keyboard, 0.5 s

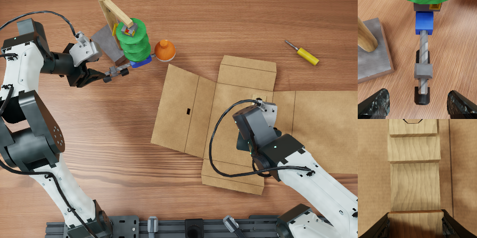R 172 825 234, 9 87 48, 98 0 -19, 44. L -271 779 423, 62 73 28, 39 2 -92, 47. Camera 890, -4 95 32, 100 5 0

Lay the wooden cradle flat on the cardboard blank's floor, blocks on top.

R> a1 f16 w1 i1 x44 L> x1
